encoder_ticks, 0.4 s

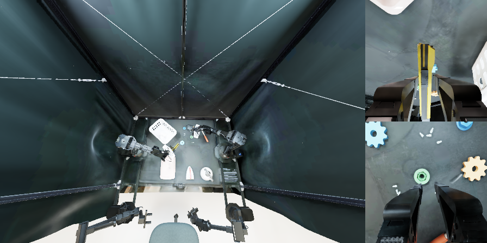R joints -35 1 31 13 38 -29, 190 -128 94, 8 36 -93, 97 -22 -1, 16. L joints -13 2 33 43 44 92, 18 73 107, 41 -40 -82, 70 71 0, 20. Camera -241 1 1259, 45 -1 -89, 1 -100 2
1652,2061,2397,2192,2484,1716,16,1905,2066,2428,2535,2545,3097,20

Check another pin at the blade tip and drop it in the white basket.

1572,2011,2530,2220,2441,1623,16,1905,2066,2428,2535,2545,3097,0
